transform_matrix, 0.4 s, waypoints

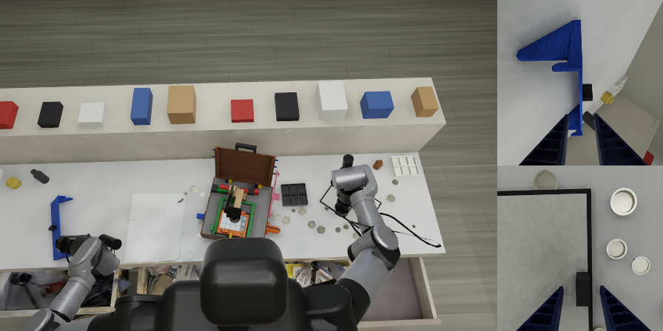R 389 -432 28, -16 -20 -97, -77 64 0, 40. L 312 629 83, 31 73 -60, -18 67 72, 29. Camera -1 -26 1341, 42 -2 -91, -4 -100 1
right matrix: -0.619 -0.768 -0.164 0.389 -0.741 0.640 -0.201 -0.432 0.259 -0.003 -0.966 0.028; gripper: 0.040
left matrix: -0.933 -0.181 0.312 0.312 0.117 0.668 0.735 0.629 -0.341 0.722 -0.602 0.083; gripper: 0.029

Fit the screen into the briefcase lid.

right matrix: -0.620 -0.767 -0.165 0.388 -0.740 0.641 -0.203 -0.433 0.261 -0.003 -0.965 0.027; gripper: 0.000
left matrix: -0.932 -0.181 0.314 0.312 0.117 0.669 0.734 0.629 -0.343 0.721 -0.602 0.083
